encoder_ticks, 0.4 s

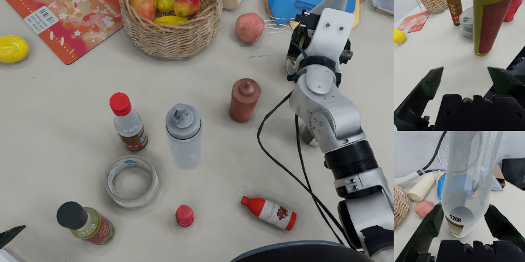R joints -59 -20 7 30 39 24 -41, 481 -205 123, 87 -39 -31, -41 -91 -2, 63. L joints 27 47 38 -3 -20 -7 -65, 178 292 54, 65 -48 -59, -70 -68 -22, 82. Camera 99 58 668, 37 -4 -93, -12 -99 0
1376,1825,2131,2388,2488,2322,1581,63,2351,2579,2485,2018,1823,1968,1303,82

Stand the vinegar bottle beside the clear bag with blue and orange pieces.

1377,1828,2146,2390,2481,2329,1586,53,2351,2579,2485,2018,1823,1968,1303,82
